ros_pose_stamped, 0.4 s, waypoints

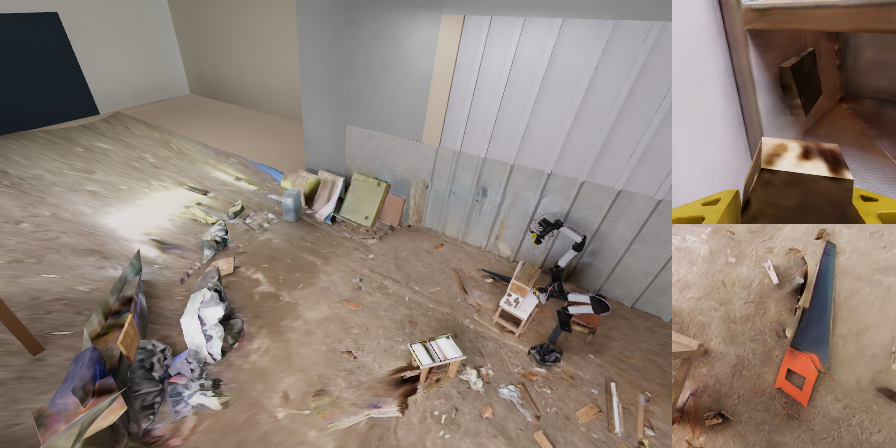R 275 -314 305, 46 -1 -89, -2 -100 0, 94. L 210 104 67, 74 -36 -57, 50 -27 82, 38. Camera 1019 2453 2089, 32 -75 -58, -92 -39 0
right_pose: {position: {x: 0.2746, y: -0.3136, z: 0.3049}, orientation: {x: 0.971, y: -0.008, z: 0.237, w: 0.002}}
right_gripper: {position: 0.0942}
left_pose: {position: {x: 0.2100, y: 0.1043, z: 0.0673}, orientation: {x: 0.755, y: 0.463, z: 0.252, w: 0.391}}
left_gripper: {position: 0.0380}

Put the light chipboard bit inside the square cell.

right_pose: {position: {x: 0.2745, y: -0.3135, z: 0.3050}, orientation: {x: 0.971, y: -0.007, z: 0.237, w: 0.002}}
right_gripper: {position: 0.0944}
left_pose: {position: {x: 0.2179, y: 0.1011, z: 0.0757}, orientation: {x: 0.732, y: 0.474, z: 0.266, w: 0.412}}
left_gripper: {position: 0.0000}
